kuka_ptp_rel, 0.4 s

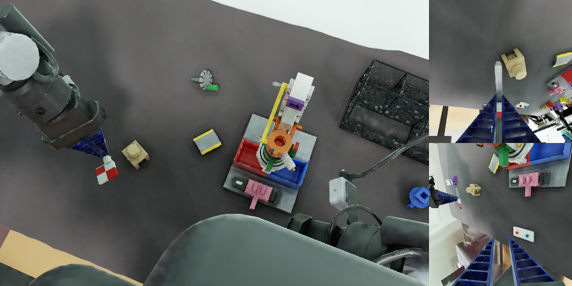R joints -12 -45 24 -133 -69 70 -41, 234 -32 167, 12 70 -71, 3 -72 -70, 24. L joints -16 71 -22 -91 98 77 41, 273 319 95, -8 -42 -90, 69 -68 25, 10. Camera 114 21 892, 30 12 -95, 36 -93 0

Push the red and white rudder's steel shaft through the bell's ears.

R: GRIP(23.8)
L: PTP_REL {A1 -0.15, A2 -7.26, A3 -0.02, A4 -10.87, A5 -1.21, A6 -2.61, A7 -3.67}
L: GRIP(0.0)
